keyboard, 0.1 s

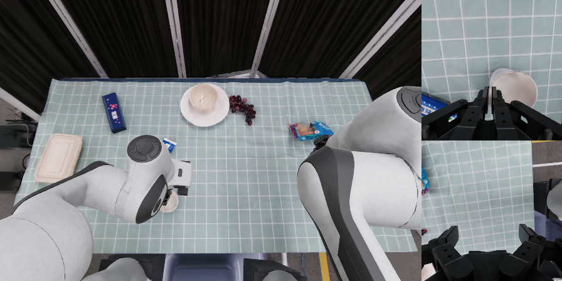R 263 570 131, 0 100 -3, -10 -3 -99, 85. L -130 775 126, 0 100 -10, -5 -10 -99, 5. Camera 873, 1 93 36, 100 -1 0

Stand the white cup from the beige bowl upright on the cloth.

L> f2 x5
